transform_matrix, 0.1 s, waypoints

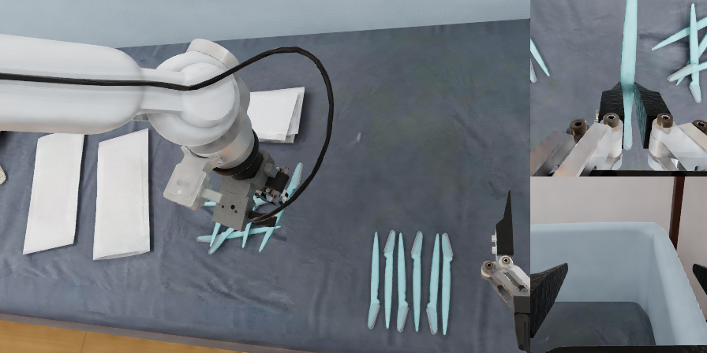R 373 -273 373, 100 3 3, 3 -100 -3, 97. L 463 70 120, 4 -4 -100, 29 96 -3, 10. Camera 149 -199 858, 41 34 -84, 16 -94 -30
right matrix: -0.027 0.026 0.999 0.373 -0.033 -0.999 0.025 -0.273 0.999 -0.033 0.028 0.373; gripper: 0.097
left matrix: -0.956 0.290 0.041 0.463 0.289 0.956 -0.042 0.070 -0.051 -0.028 -0.998 0.120; gripper: 0.010

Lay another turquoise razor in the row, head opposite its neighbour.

left matrix: -0.985 0.163 0.055 0.431 0.159 0.984 -0.080 0.021 -0.067 -0.070 -0.995 0.102; gripper: 0.000
